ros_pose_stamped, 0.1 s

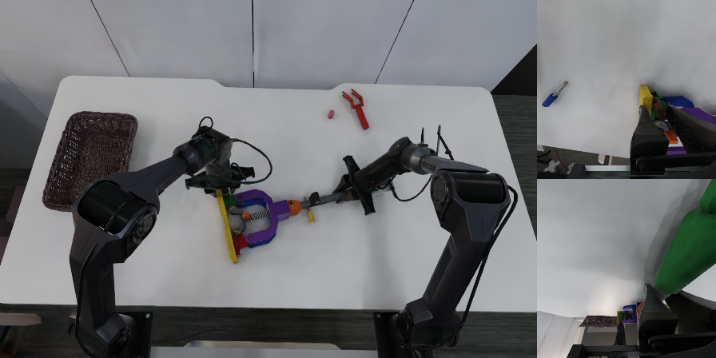R 337 -209 21, -12 52 -84, -97 -26 -2, 21. L 333 107 72, -4 1 -100, 21 -98 -2, 35. Camera -9 15 903, 41 -3 -91, -1 -100 3
right_pose: {position: {x: 0.3373, y: -0.2090, z: 0.0211}, orientation: {x: -0.764, y: 0.582, z: 0.216, w: 0.177}}
right_gripper: {position: 0.0207}
left_pose: {position: {x: 0.3335, y: 0.1075, z: 0.0715}, orientation: {x: -0.994, y: -0.106, z: 0.018, w: 0.006}}
left_gripper: {position: 0.0355}

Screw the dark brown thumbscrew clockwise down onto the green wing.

right_pose: {position: {x: 0.3374, y: -0.2091, z: 0.0208}, orientation: {x: -0.764, y: 0.582, z: 0.215, w: 0.177}}
right_gripper: {position: 0.0000}
left_pose: {position: {x: 0.3356, y: 0.1040, z: 0.0754}, orientation: {x: -0.946, y: -0.325, z: 0.014, w: -0.004}}
left_gripper: {position: 0.0358}
